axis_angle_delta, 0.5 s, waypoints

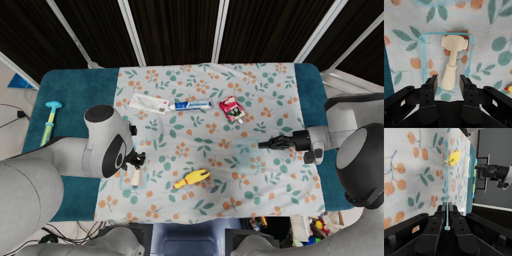R 389 -271 109, -6 91 -40, -3 40 92, 2. L 285 228 91, -21 -1 -98, 13 -99 -2, 36. Camera 141 -4 869, 37 1 -93, 5 -100 1

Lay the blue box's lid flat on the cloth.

right position: -0.9 -4.0 -4.0; rotation: 0.46 0.23 0.86 3.1; gripper: 0.0
left position: 0.0 0.0 0.1; rotation: -0.02 -1.00 0.00 0.2
